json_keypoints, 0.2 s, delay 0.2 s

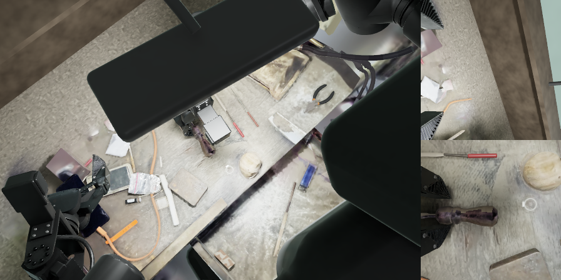R 367 57 32, -10 0 -99, -1 100 0, 40. L 377 329 247, 79 -22 -57, -27 -96 -1, 108. Camera 114 169 906, 23 -14 -96, -53 -85 0
{"right": {"points": [379.2, 57.4, 151.3, 367.1, 27.4, 31.9, 366.7, 87.5, 32.0]}, "left": {"points": [282.4, 355.3, 315.7, 360.1, 267.6, 246.8, 394.6, 390.8, 247.5]}}

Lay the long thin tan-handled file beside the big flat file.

{"right": {"points": [374.3, 14.6, 195.1, 360.7, 1.8, 72.6, 357.9, 62.2, 81.9]}}
